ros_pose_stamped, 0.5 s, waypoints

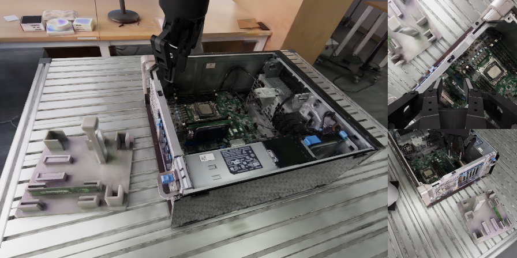R 371 50 250, -5 -7 -100, -95 30 2, 34. Camera 713 127 466, -67 -4 -74, -19 97 12
pose: {position: {x: 0.3713, y: 0.0502, z: 0.2502}, orientation: {x: 0.593, y: -0.804, z: 0.013, w: 0.038}}
gripper: {position: 0.0341}

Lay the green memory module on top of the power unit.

pose: {position: {x: 0.5277, y: -0.0778, z: 0.2316}, orientation: {x: 0.796, y: -0.606, z: -0.001, w: 0.001}}
gripper: {position: 0.0339}
